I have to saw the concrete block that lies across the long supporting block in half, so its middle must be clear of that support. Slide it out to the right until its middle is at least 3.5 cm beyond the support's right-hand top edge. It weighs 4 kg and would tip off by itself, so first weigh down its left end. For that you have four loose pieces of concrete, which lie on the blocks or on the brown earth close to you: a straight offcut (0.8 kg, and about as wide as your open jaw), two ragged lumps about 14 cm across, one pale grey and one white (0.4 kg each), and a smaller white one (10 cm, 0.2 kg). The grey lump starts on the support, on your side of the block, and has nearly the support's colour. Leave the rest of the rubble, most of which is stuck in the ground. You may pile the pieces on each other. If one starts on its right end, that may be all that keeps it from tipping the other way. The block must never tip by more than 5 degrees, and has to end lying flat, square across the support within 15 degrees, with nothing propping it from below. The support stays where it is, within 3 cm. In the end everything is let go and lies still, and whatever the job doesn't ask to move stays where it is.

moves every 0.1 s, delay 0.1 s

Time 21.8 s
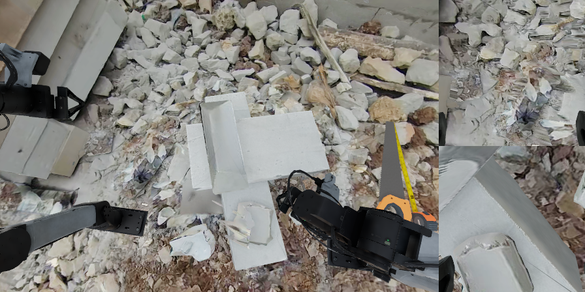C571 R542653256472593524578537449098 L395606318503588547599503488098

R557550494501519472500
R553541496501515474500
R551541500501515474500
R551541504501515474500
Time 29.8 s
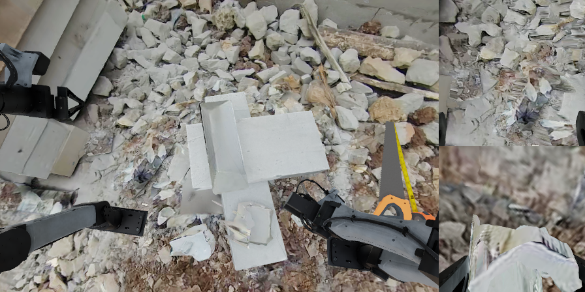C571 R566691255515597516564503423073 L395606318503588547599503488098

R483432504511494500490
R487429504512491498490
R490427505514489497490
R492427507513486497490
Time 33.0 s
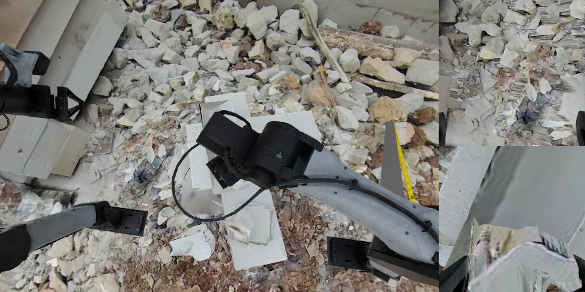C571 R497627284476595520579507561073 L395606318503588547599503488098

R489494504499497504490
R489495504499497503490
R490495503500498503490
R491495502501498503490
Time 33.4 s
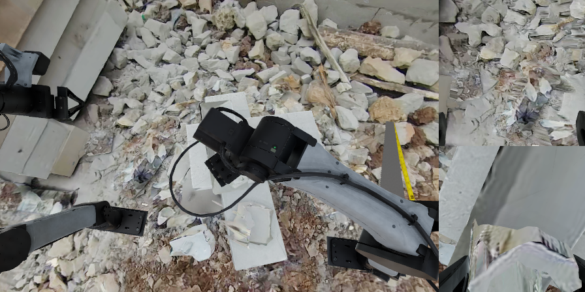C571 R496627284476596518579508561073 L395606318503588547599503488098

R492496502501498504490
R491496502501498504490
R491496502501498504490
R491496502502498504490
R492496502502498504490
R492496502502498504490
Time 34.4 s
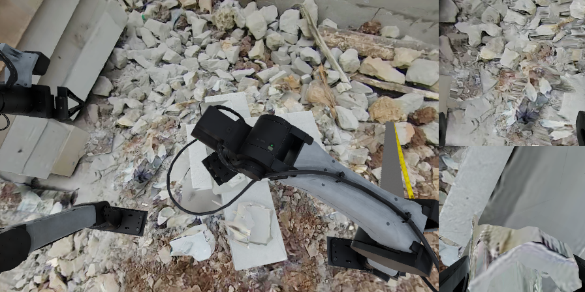C571 R494627285474595518577510562073 L395606318503588547599503488098

R500496500
R500496500
R500496500
R501497500
R501499499
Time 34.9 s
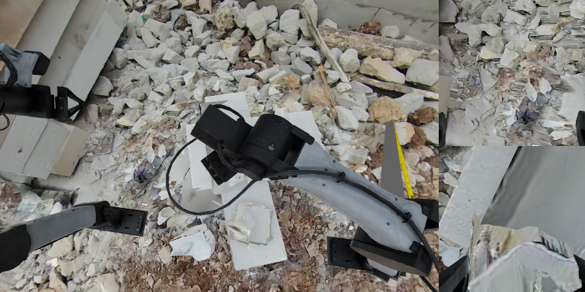C571 R494626285473594518577510563073 L395606318503588547599503488098

R502499499
hold
R502499500
hold
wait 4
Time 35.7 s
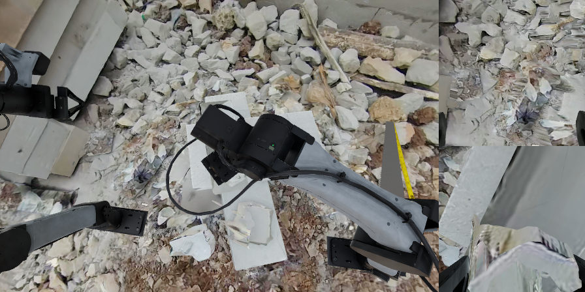C571 R494626285473595518577510562073 L395606318503588547599503488098

hold
R500501500501500500526 L506507491500504500500
R499502500501500501526 L513515483499508500500
R499502500500500501523 L518522474499512500500
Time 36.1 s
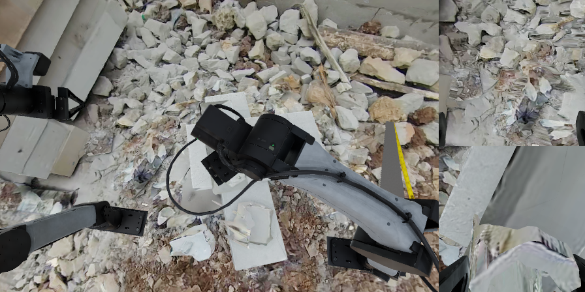C571 R494626285473595518577510562097 L396609316504589545599503487098

R501502500 L523522471501515500500
L523521474502515500500
R502496498501500501500 L523521475502516500500
R504492498502501501500 L523522476502516500500
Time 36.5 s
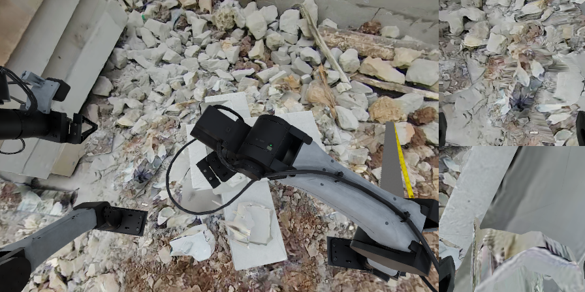C571 R494627285473595518577510562097 L403617304510590543596503472098

R505487498503501502500 L523523476502516500500
R508479497506501504500 L524524475502516500500
R511473497508502506500 L524524475502515500500
R512470497510502507500 L523523475501515500500
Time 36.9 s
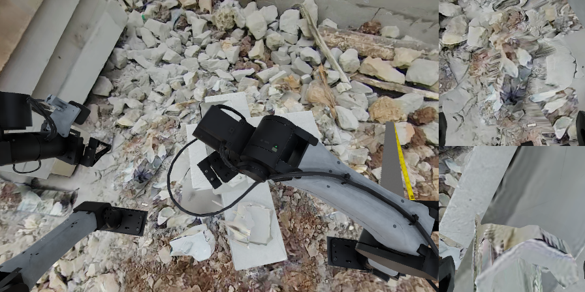C571 R495624284471594520577511563097 L410625295516590541591503458098

R512469501511499509500 L522524475501514500500
R512473505510496510500 L520524475501512500500
R512477508510494510500 L519525475501511501500
R511482512510490511500 L519525475500510501500
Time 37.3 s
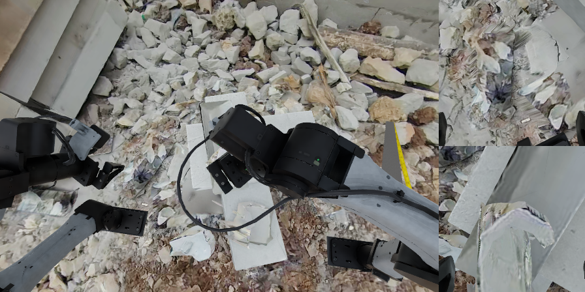C571 R500616283463589526575512565097 L418633285523590538581504442098

R511486515509488512500 L518525476500509500500
R510488515508486512500 L517524477501508500500
R507490514508484512500 L517525477501507500500
R506493512509482512500 L518525477501507500500
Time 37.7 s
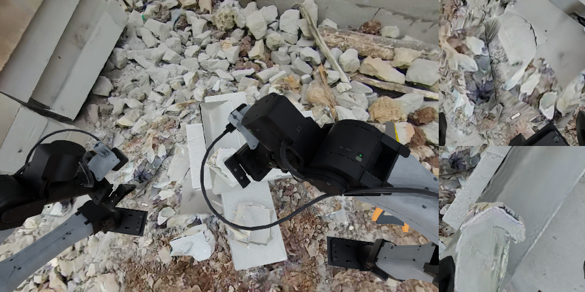C571 R507614288451583527566515573097 L426643273529591531567503426098

R506495510509482512500 L517524479501506499500
R505496510509482512500 L516524479501504498500
R504495510509481513500 L517524479501504498500
R503496509509481513500 L518524479501504498500
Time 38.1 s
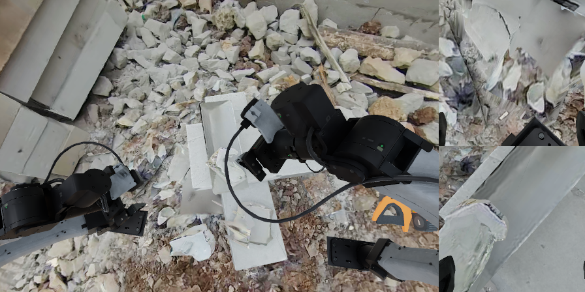C571 R510615291442577524556516581097 L430650264532591525556503417098

R503498507509481513500 L519524480501504497500
R502498506510481513500 L520524479501503497500
R502498505510481513500 L521525478501504498500
R501500505510481513500 L522525477501504498500
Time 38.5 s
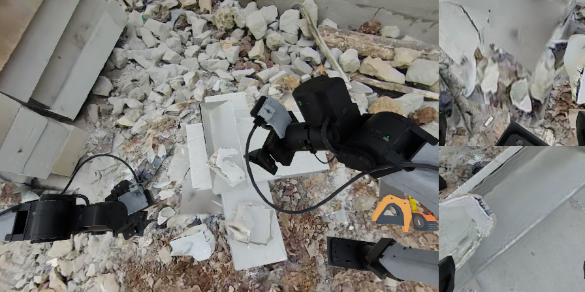C571 R513618294432570519542517589097 L436659255535592520544503410098

R500503504511481513500 L523525477501505497500
R500506503511481513500 L523525477501505496500
R498510503511481513500 L524525476501506496500
R496513503511482513500 L525525475500507496500
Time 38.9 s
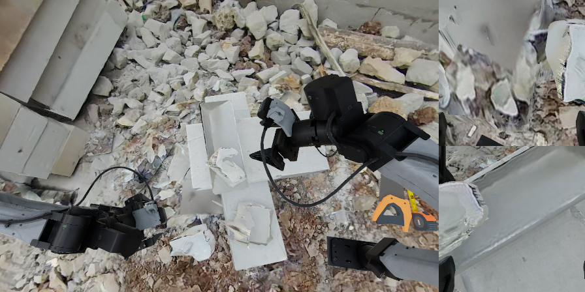C571 R515622297423563513527514595097 L441668246535592516533504406098

R494516503511482513500 L526525474500507495500
R490521503511482512500 L527525473499508494500
R488526504511482512500 L527525471499509494500
R487529504509484511500 L526523473498508494500
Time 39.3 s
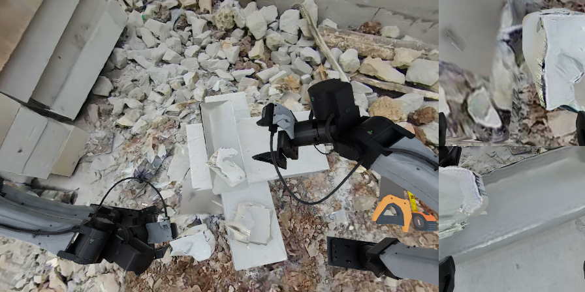C571 R514629298415553506510506599097 L447679236535593511521504402098

R490523503507487509500 L521515479498506494500
R490517502507489508500 L518512482498505494500
R490513502507490508500 L516510483498506494500
R491515500505491507500 L512513485499506496500
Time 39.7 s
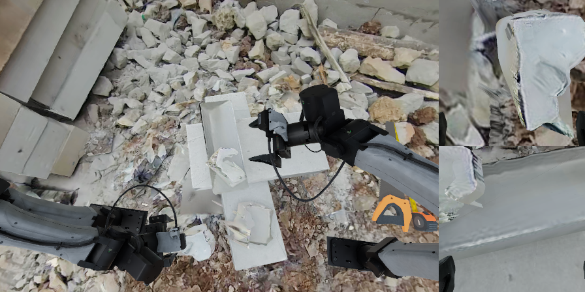C571 R511632299412547502502500600097 L451683231538592508516502401098

R493518499503492505500 L508514488499506498500
R494517498502493504500 L507510490499505498500
R495515498502494504500 L506508491500505498500
R496515498501494504500 L504508491500505498500
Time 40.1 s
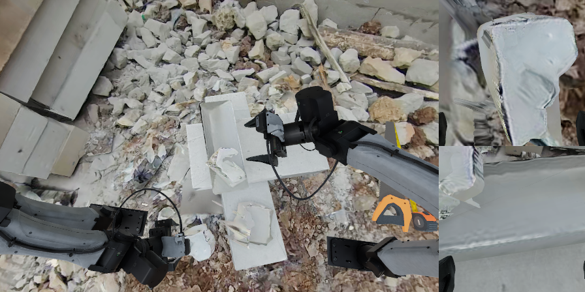C571 R509635300410543499497496600097 L454687228540592506513501401098

R496516497500494503500 L502509493500505499500
R496516497500494503500 L502509494501504500500
R497516497500495502500 L501508495501504500500
R498514496499496502500 L501506496501503500500
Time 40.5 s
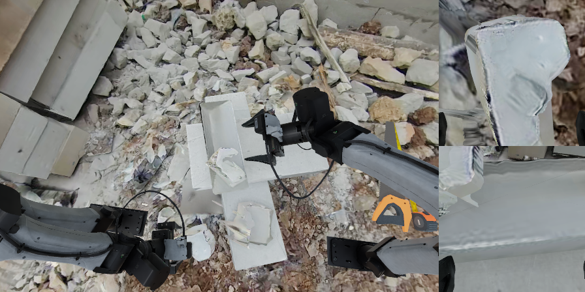C571 R508636300409541497494493600097 L455689226540592504509500400098

R499513496498497501500 L501503497
R500513495498497501500 L500502498
R500513496497497500500 L498502499
R500513495497497500500 L498502500
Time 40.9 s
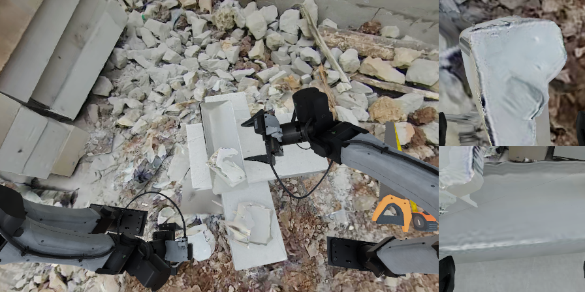C571 R508636300408540497494492599097 L455689226541591503509500400098

R500513496497497500500 L498502500
R501511496497498500500 L498502501
R501507497 L498502501
R501502499 L499502501
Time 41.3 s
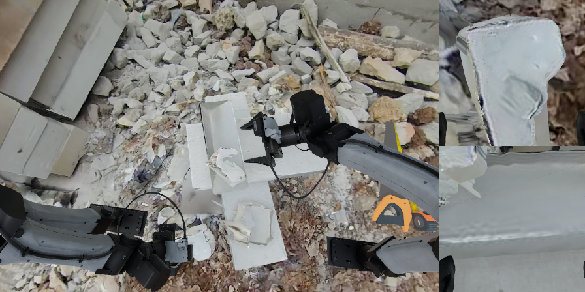C571 R508640299409540494491495600097 L455689225541591503508500400098

L499501501
L499501502
hold
hold
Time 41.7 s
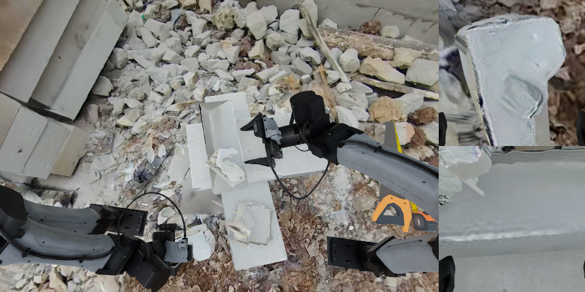C571 R507639299409540494491495599097 L455690225540591503507501400098

hold
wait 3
R497500500500499500500 L503505500
R495499500501498500500 L504511500
R490498499501497500500 L507518500
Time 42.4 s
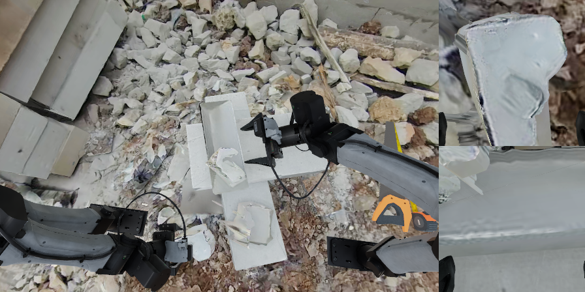C571 R508640299409540493491496599097 L455691225540591504507501400098

R486495498501495500500 L509522500
R482491497501496500500 L513520499
R478490493501496500500 L516517498498500497500
R476491490500497500500 L516515497497500496500
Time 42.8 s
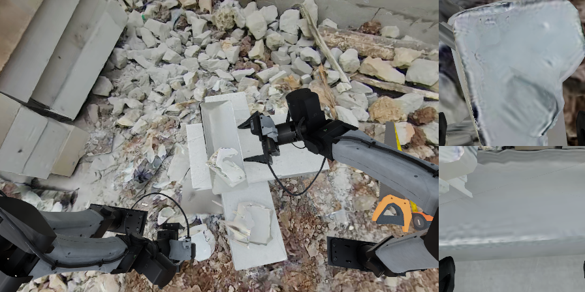C571 R505640300409540492489495599097 L456699226538592506507503400098

R472490490 L516515497497500497500
R469489491 L512509496497500497500
R468489492 L509504496497500498500
R467489492 L508499495497500497500
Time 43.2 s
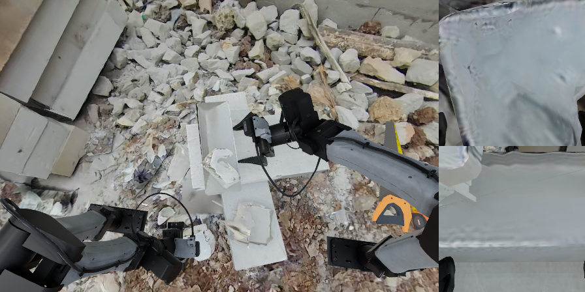C571 R500639299409541491488495599097 L458703227540592506507503400098

R466489492 L506499496
R467489492 L504500497
R468489493 L502501498
R472489494 L501501499
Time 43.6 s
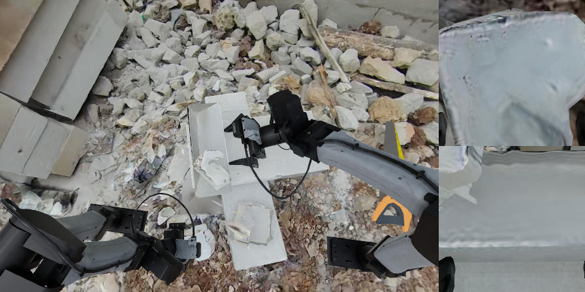C571 R494639297410542490487496599097 L459702226541591505507502400098

R474489494
R476489495502500502500
R477489495502500502500
R476489495503499502500
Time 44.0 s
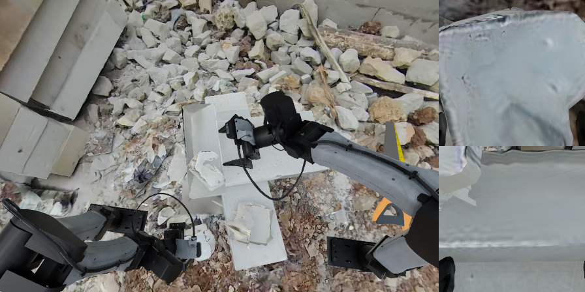C571 R491638297410542490487497599097 L459703226541591504507501400098

R476489494503499502500
R477489494503499502500
R480490494502500502500
R483490495502500502500
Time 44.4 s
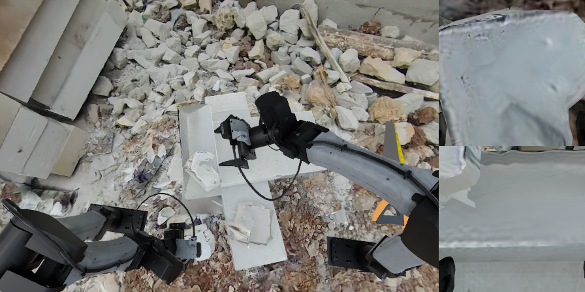C571 R488638297410542490487496599097 L459703226541591504507501400098

R484491495502500502500
R485491495503499502500
R485491495503499502500
R485491495503500502500
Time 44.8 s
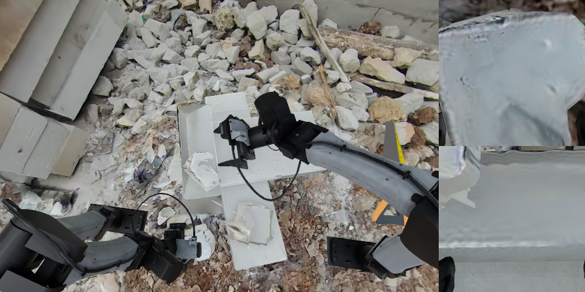C571 R488638297410542490487497599097 L460702226541591504507501400098

R487491496502500502500
R489492496502499502500
R490492497502499502500
R491492497
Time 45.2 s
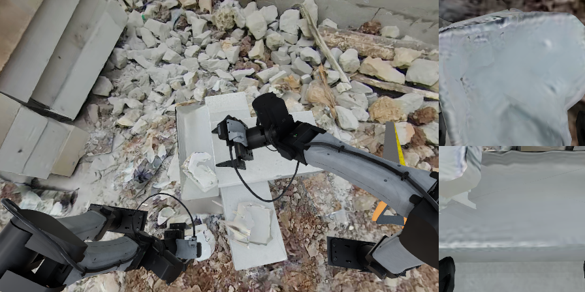C571 R487638296410542490487496599097 L460702226541591504507501400098

R488492496 L500500500500500500460
R486491496 L500501500500500501460
R485491496 L500501499500500501460
R485492496 L501501499500500500460
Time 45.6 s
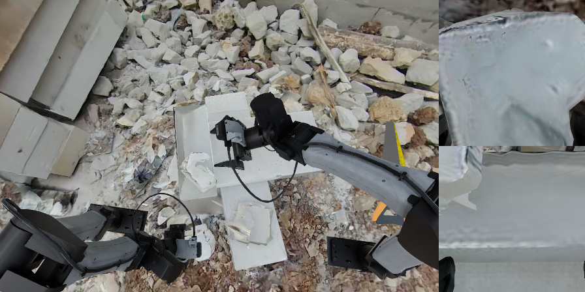C571 R485637296410542490487496599097 L460702226541591504507501400089

R489493497 L500501499499500500460
R491493497
R493494498 L497492499
R494494498 L493484499
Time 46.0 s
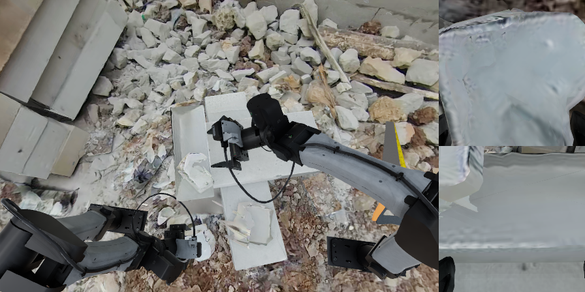C571 R483637296410542490487496599097 L460702226541591504507501400089

R500493499 L487471499
R507492500 L486459498501499498490
R509492500501500501500 L489464498
R519490501500501500500 L489464499504498498490
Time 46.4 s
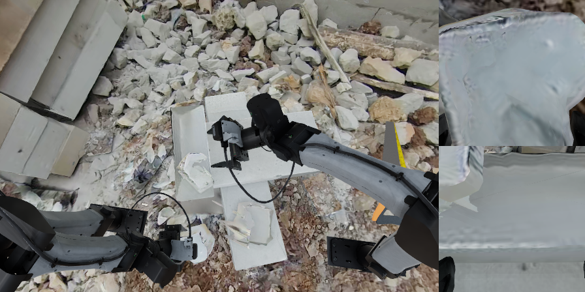C571 R483637296410542490487496599097 L456693224541591501505499400089

R529488502499502499500 L491462502506496499490
R536486501499502499500 L496453501507495497490
R546481500499506498500 L501446500506494494490
R550478497499509497500 L501445503506494494490
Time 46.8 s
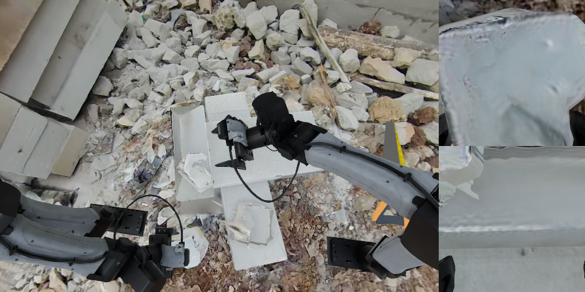C571 R490636297410543492490497599097 L453683223539592505506503400089

R551479493498510496500 L498447507507494494490
R552480494497512495500 L496447511507494494490
R553485495496515493500 L496446512506495494490
R554490495495517492500 L497445513505495493490
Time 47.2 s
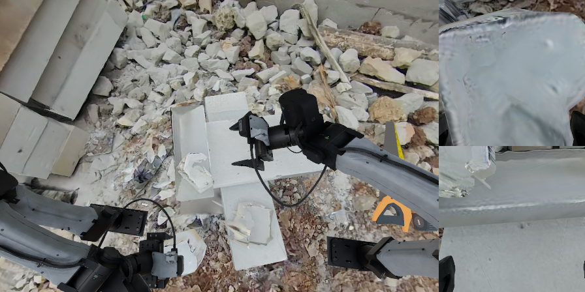C571 R503629295410544500498497600097 L452669223540591509508506401089

R555492494494518492500 L500444514505495492490
R555492495494518492500 L502443515504496492490
R555493495493518492500 L503444515504496491490
R555494495493518491500 L504443517503496491490
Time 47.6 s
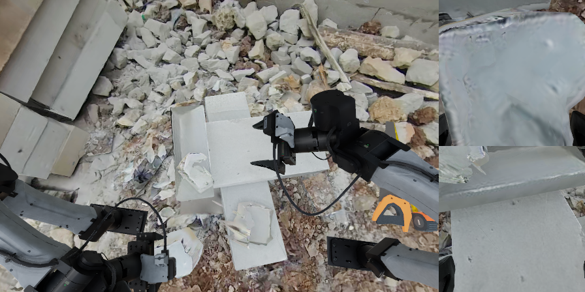C571 R516624294413548512513499599097 L452655224543590511510507401089

R555496492492518491500 L505443518503496491490
R555497491492518491500 L506443520502496491490
R555498490492518491500 L508443521502496490490
R556498489492518491500 L509444523502496490490
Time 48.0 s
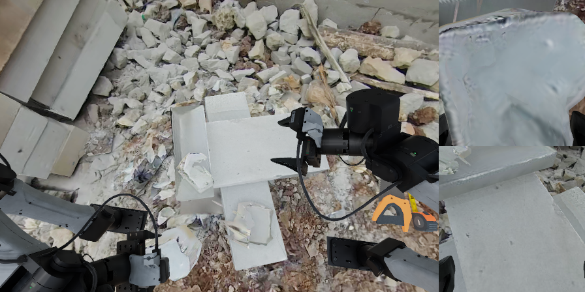C571 R532618294419553525530500595097 L454639227546588512514506401089

R555499488491518491500 L510445522502497490490
R555499488491518492500 L511445523502496489490
R554497487492517492500 L512446523501496490490
R553493488493517493500 L512448524501496490490
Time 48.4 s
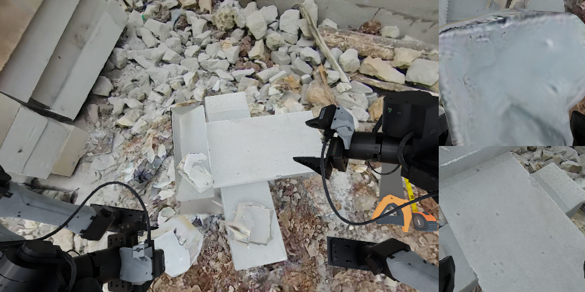C571 R545617293427559534544503590097 L457627233550586513519505402089

R552489487494517493500 L512451526501494491490
R552488485495516492500 L511454527501493492490
R551490484495516492500 L511455528501492493490
R551491483495515492500 L508459532501490494490
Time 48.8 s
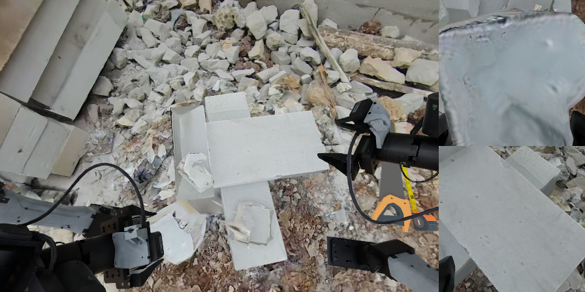C571 R559612293436564543559504581097 L461615241551584518528504404089

R551492482494515492500 L505462535502488495490
R549492482494514492500 L501466536502487495490
R549491480494514492500 L498470538502487497490
R548492479494514492500 L496473539502486497490
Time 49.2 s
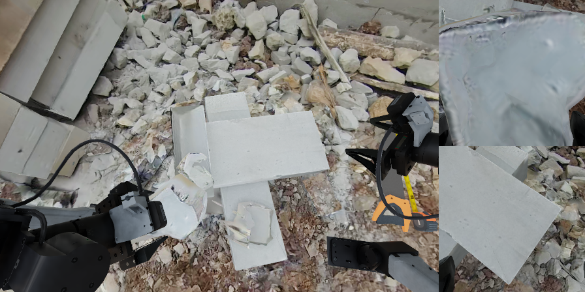C571 R574608292447568551571503570097 L462607253546585526542505409089

R546492479494514492500 L494476538502486498490
R545493479494513492500 L493478539502486499490
R545494479493513493500 L493479540501487499490
R544496480492513493500 L493479540502487499490
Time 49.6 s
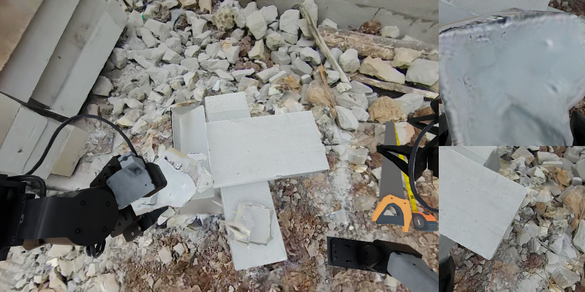C571 R588603290460572557582499557097 L460604266537587533557507418089

R529501481492509495500 L494481541502488499490
R513505482493504497500 L495482541502489499490
R503507484495501498500 L496483542502489498490
R502506486496500499500 L499487542502489498490
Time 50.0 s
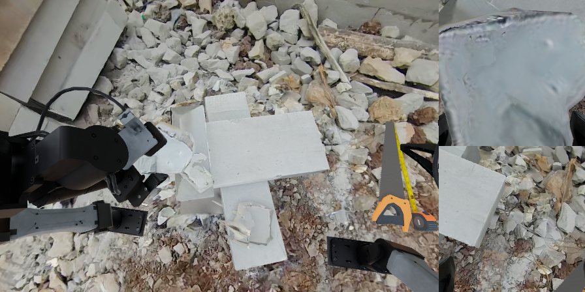C571 R595602289466575557586499552097 L458602281527589537570509429089

R503504487497501499500 L501490541501490498490
R502504488497501499500 L503492541501490498490
R501503489497501499500 L507499539501490499490
R500502492 L510504536501490499490
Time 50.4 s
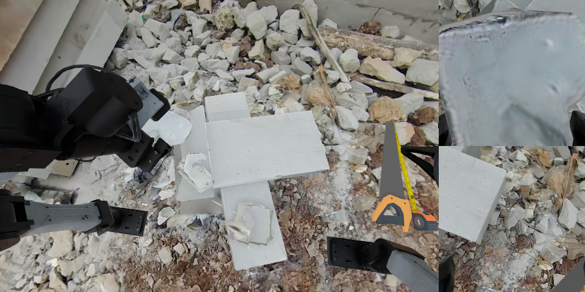C571 R596603287467576556586500551097 L458604295518591537579509439089

R500501494 L512507534501490498490
R501501497 L517512529502490498490
L521513524503489497490
L522513518504489496490
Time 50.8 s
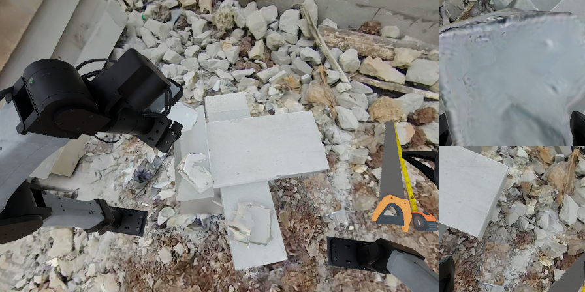C571 R596603285468577555586499551097 L461613303508594533583511445089

L517509515505490496490
L511508512505491497490
L507507509506493497490
L505506507506494497490
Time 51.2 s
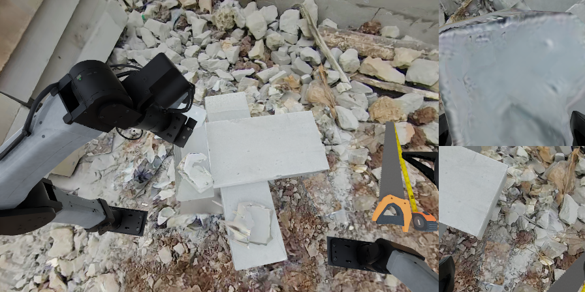C571 R596603285468577555586499551097 L464619306506595531587511452089

L504505506506496498490
L504497505507497497490
L504495505507497496490
L503495505507498496490
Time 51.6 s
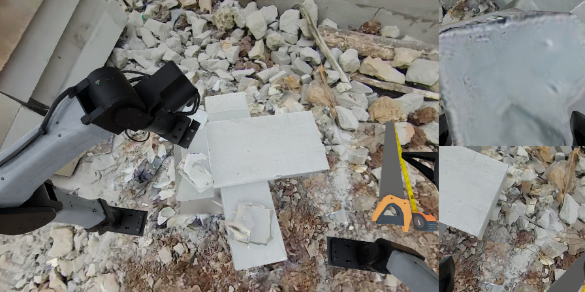C571 R596603285468577555586499551098 L465624306504595531588511453089

L501497504507498497490
L500497503507498497490
L499498501506499497490
L499497500504499497490
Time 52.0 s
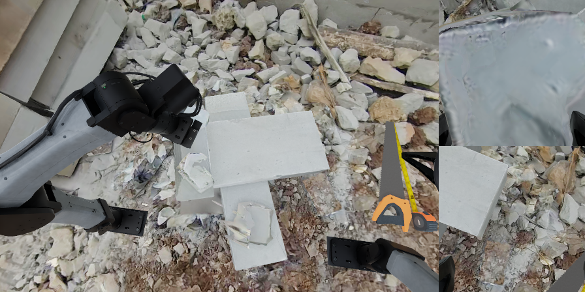C571 R596603285468577555586500551097 L465625308504594534588512454089

L499497500503499497490
L499497499503499498490
L500497498503499498490
L500496498502499498490
